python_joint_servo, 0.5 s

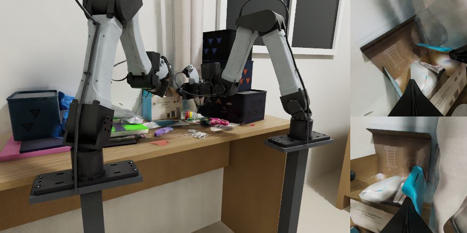R joints 27 113 41 64 5 -1, 448 -97 124, 92 37 -13, 37 -93 4, 0. L joints -38 112 55 46 -12 22, 444 6 148, 88 -43 -19, -47 -79 -41, 0. Camera -485 322 251, 89 -38 -23, -40 -92 0
right.servo_j([0.477, 1.973, 0.721, 1.124, 0.096, -0.026])
right.gripper.move(0.000)
left.servo_j([-0.668, 1.963, 0.960, 0.804, -0.210, 0.382])
left.gripper.move(0.000)

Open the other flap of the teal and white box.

right.servo_j([0.467, 1.976, 0.716, 1.124, 0.102, -0.002])
left.servo_j([-0.643, 1.947, 0.922, 0.810, -0.183, 0.311])
